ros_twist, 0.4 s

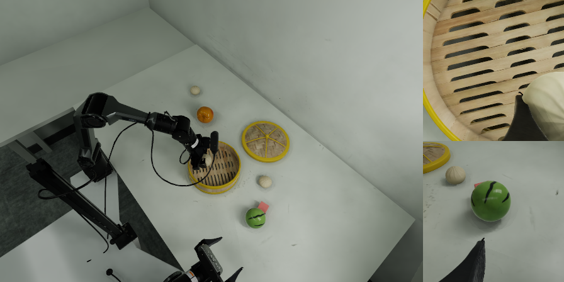R 172 -311 127, 92 -7 -38, -9 -100 -3, 100. L 330 8 103, 23 -21 -95, -67 -74 0, 44. Camera 45 -385 977, 35 42 -84, 77 -64 0

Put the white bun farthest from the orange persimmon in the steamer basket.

right_twist: {linear: {x: 0.000, y: 0.000, z: 0.000}, angular: {x: 0.00, y: 0.00, z: 0.00}}
right_gripper: {position: 0.100}
left_twist: {linear: {x: 0.013, y: -0.012, z: -0.091}, angular: {x: 0.00, y: 0.00, z: 0.00}}
left_gripper: {position: 0.043}
